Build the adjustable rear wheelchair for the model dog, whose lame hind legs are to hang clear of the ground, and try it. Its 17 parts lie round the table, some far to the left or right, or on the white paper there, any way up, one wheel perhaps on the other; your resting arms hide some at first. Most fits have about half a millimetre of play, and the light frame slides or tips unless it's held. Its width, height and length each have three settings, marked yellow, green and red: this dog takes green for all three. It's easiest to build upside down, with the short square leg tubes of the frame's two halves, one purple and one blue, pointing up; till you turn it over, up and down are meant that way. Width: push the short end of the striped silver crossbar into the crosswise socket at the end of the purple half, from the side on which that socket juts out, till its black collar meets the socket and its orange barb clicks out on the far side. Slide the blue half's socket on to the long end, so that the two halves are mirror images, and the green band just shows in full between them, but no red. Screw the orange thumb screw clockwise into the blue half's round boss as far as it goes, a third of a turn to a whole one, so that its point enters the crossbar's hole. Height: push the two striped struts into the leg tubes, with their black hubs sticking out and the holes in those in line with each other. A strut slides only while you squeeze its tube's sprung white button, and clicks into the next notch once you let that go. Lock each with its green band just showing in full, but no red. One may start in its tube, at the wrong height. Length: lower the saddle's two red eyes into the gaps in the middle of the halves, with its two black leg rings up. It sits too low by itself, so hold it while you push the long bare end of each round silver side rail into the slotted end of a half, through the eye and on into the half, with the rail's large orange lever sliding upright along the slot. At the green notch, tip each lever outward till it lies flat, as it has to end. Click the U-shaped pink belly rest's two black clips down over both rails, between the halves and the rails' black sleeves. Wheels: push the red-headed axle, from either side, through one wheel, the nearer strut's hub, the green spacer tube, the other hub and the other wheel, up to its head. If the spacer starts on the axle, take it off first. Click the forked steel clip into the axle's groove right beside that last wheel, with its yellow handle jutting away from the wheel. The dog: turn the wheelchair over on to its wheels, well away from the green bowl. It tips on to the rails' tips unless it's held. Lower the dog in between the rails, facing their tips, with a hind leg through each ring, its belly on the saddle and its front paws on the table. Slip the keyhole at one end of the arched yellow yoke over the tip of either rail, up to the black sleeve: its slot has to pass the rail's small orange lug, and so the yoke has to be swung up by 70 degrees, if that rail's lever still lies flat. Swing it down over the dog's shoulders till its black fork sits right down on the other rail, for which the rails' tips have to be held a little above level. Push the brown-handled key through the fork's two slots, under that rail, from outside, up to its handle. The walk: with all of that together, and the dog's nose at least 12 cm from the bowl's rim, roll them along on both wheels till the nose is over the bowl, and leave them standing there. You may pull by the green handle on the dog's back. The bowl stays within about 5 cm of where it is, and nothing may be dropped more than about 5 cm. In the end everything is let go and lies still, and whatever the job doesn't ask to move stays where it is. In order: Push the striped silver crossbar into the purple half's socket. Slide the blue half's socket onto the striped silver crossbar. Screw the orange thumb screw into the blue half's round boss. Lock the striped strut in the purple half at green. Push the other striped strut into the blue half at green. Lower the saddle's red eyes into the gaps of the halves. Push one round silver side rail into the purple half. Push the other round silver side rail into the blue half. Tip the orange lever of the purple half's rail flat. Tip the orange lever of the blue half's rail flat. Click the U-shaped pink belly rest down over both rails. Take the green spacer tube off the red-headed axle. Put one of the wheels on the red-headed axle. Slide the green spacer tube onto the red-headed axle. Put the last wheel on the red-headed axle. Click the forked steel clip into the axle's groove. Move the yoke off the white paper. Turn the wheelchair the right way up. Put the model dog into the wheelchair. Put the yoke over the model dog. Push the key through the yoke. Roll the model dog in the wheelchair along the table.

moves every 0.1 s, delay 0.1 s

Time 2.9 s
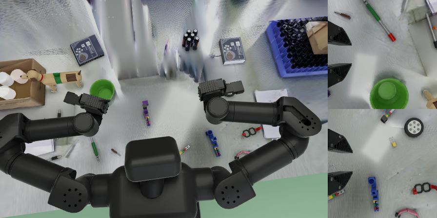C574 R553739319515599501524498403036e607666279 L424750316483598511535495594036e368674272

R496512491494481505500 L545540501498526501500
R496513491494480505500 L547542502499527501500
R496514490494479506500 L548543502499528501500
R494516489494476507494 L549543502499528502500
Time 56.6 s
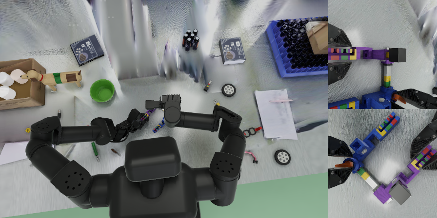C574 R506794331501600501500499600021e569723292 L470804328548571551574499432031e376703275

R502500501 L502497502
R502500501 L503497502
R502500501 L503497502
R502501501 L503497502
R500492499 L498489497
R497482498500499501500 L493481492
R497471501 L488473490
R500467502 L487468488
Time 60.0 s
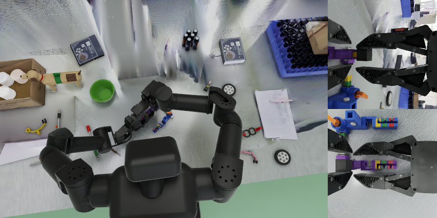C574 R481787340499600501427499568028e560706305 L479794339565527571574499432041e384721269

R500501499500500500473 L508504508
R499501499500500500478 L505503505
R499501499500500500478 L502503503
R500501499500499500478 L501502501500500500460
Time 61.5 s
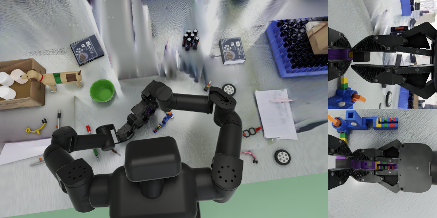C574 R481786339500600500427500568023e560705306 L482795341566526570573499432020e386722271

R498492500 L498502501
R498494500 L499502501500500501514
R498496500 L499502501500500501512
R498497500 L499501501500500501510
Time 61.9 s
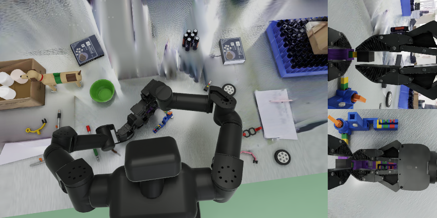C574 R481785339500600500427500568023e560705306 L482796341566526571573500432028e386722271

R499497502
R499497502
R499497502
R499497502
R499498502
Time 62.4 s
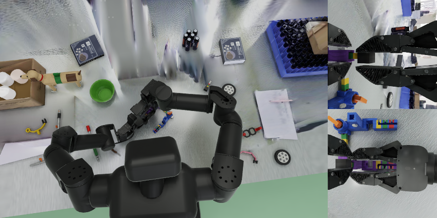C574 R481785339500600500427500568023e560705306 L482795341566526571573500432031e386722271

R499500501
R500502501
R500503501
R499503500
hold
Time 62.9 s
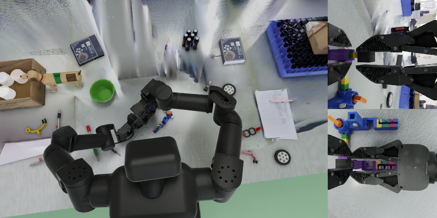C574 R480785339500600500427500568023e559705306 L482795341566526571573500432031e386722271

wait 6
R500499500
hold
R500498500
R500498500
R500497500
R501497500
R501497500
R501498501
R501498502
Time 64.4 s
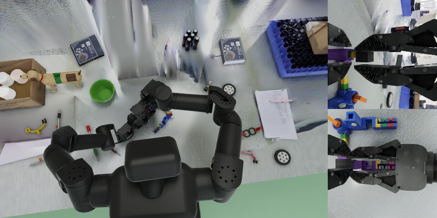C574 R480785339500600500427500568023e559705306 L482795341566526571573500432031e386722271

R502498502
R501498501
R501498501
R501498501
R501498501
R501498501
R501498501
R501498501
R501498501
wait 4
L500500500500500500470
L500500500500500500470
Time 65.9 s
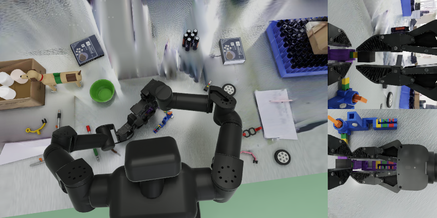C574 R481785339500600500427500568023e559705306 L482795341566526571573500432022e386722271

L500500500500500500479
L499500500500500499481
L499500500500500499481
L500500500500499500481
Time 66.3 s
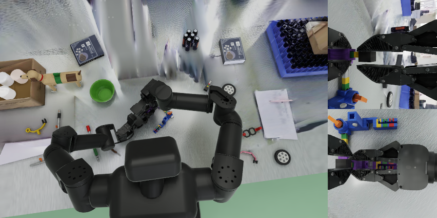C574 R480785339500600500427500568023e559705306 L482795341566526570573500432020e386722271

hold
hold
L500501500
R500500500 L500502500
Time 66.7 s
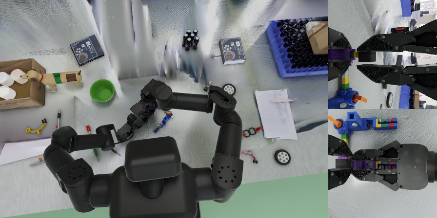C574 R480785339500600500427500568023e559705306 L482795341566526571573500432020e386722271

R500499500 L500502500
L500502500
L500502500500500500514
L500501500500500500512
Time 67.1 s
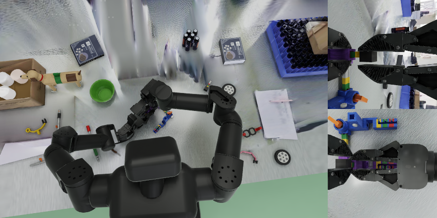C574 R480784339500600500427500568023e559704306 L482796341565526571573500432021e386722271

L500501500500500500510
hold
hold
hold
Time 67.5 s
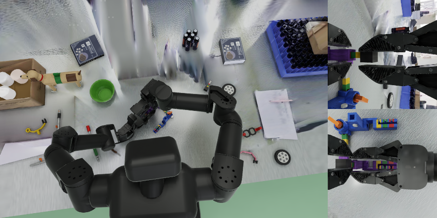C574 R481785340500600500427500568023e559704306 L482796341565526571574500432031e387723271

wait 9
R500501500
hold
hold
R500502500
hold
hold
hold
hold
hold
hold
hold
R500500500500500500514
R500500500500500500512
R500500500500500500510
hold
hold
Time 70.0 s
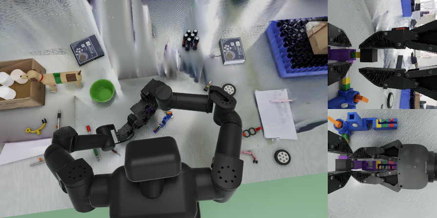C574 R481785339500600500427500568033e560704306 L482796341565526571574500432031e386722271

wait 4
R500489500 L494497493
R500478500 L488493487
R500465502 L481488481
R501459502 L479483479
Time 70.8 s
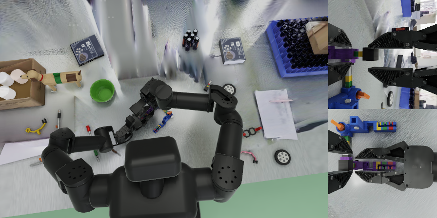C574 R481778339500600499426501568033e561702306 L478794336566526571573500432031e382719268

R520478510503500499500 L488469488498500501500
R540499517505499497500e529485497 L498456496496500503500
R557512520506498495506e538486492 L504446502497500503500
R560512521507497495506 L504447500497501504500e477468487
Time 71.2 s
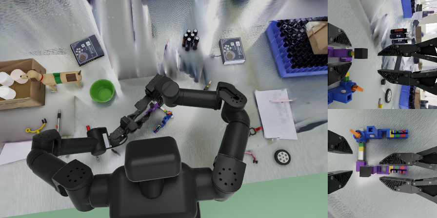C574 R493774344503600505425499566035e570697305 L475779333564532569574499432031e372708264

R564514523508497495505 L507446497496501505511e480470486
R566514523508497494500 L510441495495501505511
R568514523507497494500 L523446485495501505508
R567514523507496494500 L533454478495501506500
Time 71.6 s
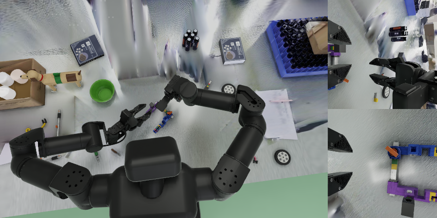C574 R519781353510598517421497561039e585693299 L479760329561545566574499433041e368699264

R568514524508497494500 L538490472496503504500
R567514523508497494500 L536520475499502503500
R565514522507498494500 L522548479498501502500e521537510
R562513521506498494500 L514553485e516537498
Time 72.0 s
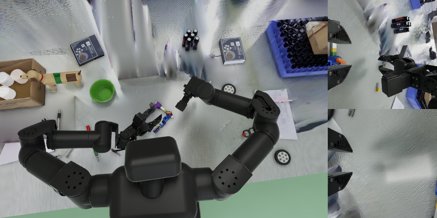C574 R548788364517594530417497555039e596691291 L493767319560549563572501430041e374705271

R555511520506497495500 L504555492
R549510519506497495500 L503550494
R529505510503499497500 L501548496
R511501502e503504495 L501547496
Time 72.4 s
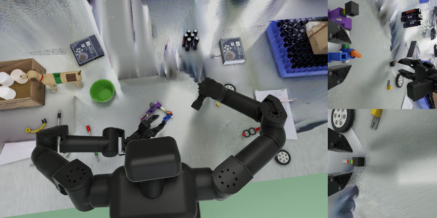C574 R563791370521591537415498552039e600691287 L495786318560549563572500431041e379715270

Re502504497 L500529496e507516491
L499511497e501507492
hold
hold
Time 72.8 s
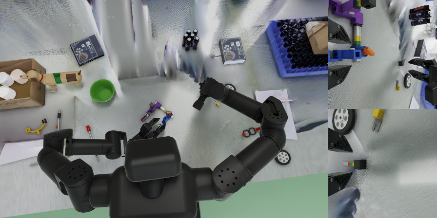C574 R563791370520591537415498552039e600691287 L495791317560550562572499431041e381719268

hold
hold
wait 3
R501514503 L506505507500499500500
R502529507499500499500 L513510513500497501500
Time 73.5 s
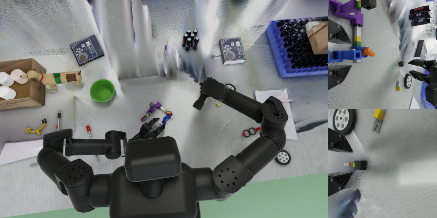C574 R564794371521591537415498553039e599693288 L496793319559550563573500432041e383720269

R500524504 L511507510
R500519504 L510506508
R502521508 L509509511
R501517504 L509506509
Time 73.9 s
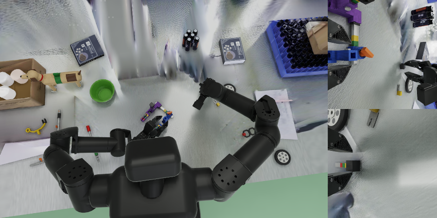C574 R566802374522591536415499553039e595696290 L500796323558551564574501432041e387723271

R500509501 L505503505
R498503501500500500461 L502501501500499500460
R497501500500500500461 L501500500500500500460
R497501500500500500472 L501499500500500499470
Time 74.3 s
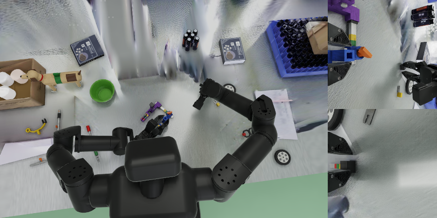C574 R566804374522591536415500553023e594697291 L501796324558551564574501433020e389724272

R498501500500500500478 L501499500500500499481
R497500500500499500478 L501499501500500500481
R498500500500499500478 L501499501500500500481
R498501500
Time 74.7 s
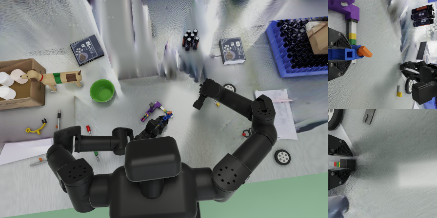C574 R566804374522591536415500553023e594696291 L501797323558551564574500433020e389724272

R498501500
R497491500
R497483499
R498483501
R498485502
R498486501
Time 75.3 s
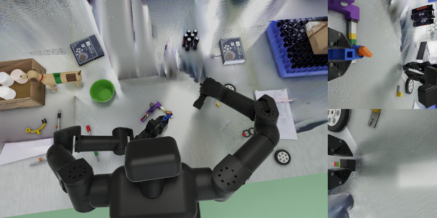C574 R566798373522591535415500552023e596694290 L501796324558551564574500433020e389724272

R498487501
R498489501
R498491501
R498491501
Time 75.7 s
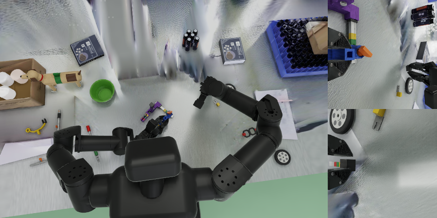C574 R565795373522591535415500552023e597693289 L501796324558551564574500433020e389724272

R498491501
R498491501
R498493501
R498496501
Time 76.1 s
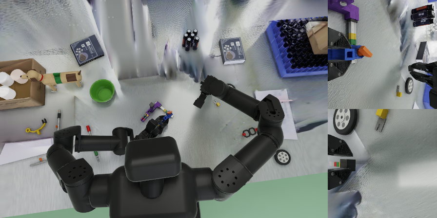C574 R565792373522591536415500552023e598692289 L501796324558551564574500433020e389724272

R498498501
R499498502
R499498502
R499498501
R499499501
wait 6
R491489495495501505490
R483480490490502511490
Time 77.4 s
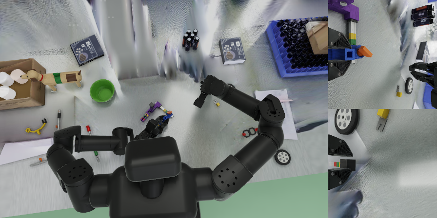C574 R563791371519593532415500553023e598691289 L501796324558551564574500433020e389724272

R476473487487502514490
R472475479483502515490
R463477472481502517490
R456479469480502517490
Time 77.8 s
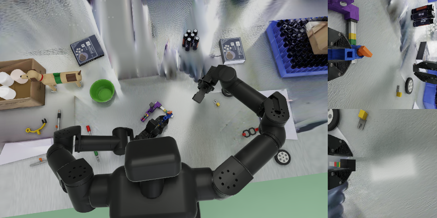C574 R548780359494600503418493557023e597688291 L501796324558551564574500433020e389724272

R453482466480502517490
R452483465480502516490
R453487462479501515490
R452490461478501516490e487519506
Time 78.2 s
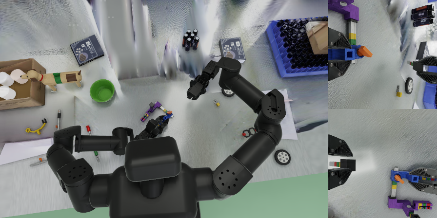C574 R527772344469591474422492562023e593691294 L501796324558551564574500433020e389724272

R452493461477501516490e485525505
R451495460476502517490
R455499463476501516490
R461503467477501514490
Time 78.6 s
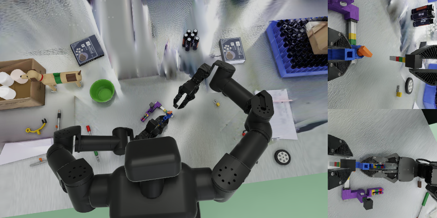C574 R510769330451571450425494566023e587699296 L501796324558551564574500433020e389724272

R468506473480501513490
R475507477482500512490
R487507487490500506490
R495505495497500501490
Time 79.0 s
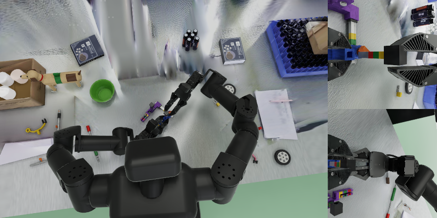C574 R500770322441549436426498567023e579708297 L501796324558551564574500433020e389724272

hold
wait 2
R501505500
R501508500
R501508499
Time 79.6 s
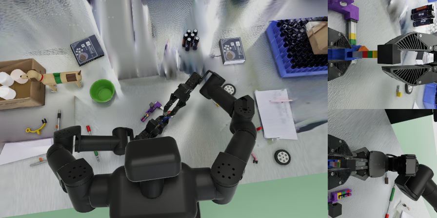C574 R500772322441549436426499567023e578710297 L501796324558551564574500433020e389724272

R500505499
R500502499
R500503499
R500505499
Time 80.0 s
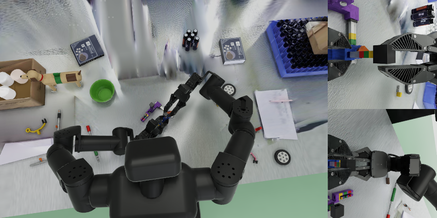C574 R500773322441549436426499567023e576711297 L501796324558551564574500433020e389724272

R500507499
R500507499
R500505498
R501503499
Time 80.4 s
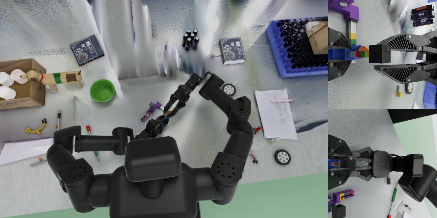C574 R500775322441549436426499567023e575712297 L501796324558551564574500433020e389724272

Re499497503
Re499497503
hold
hold
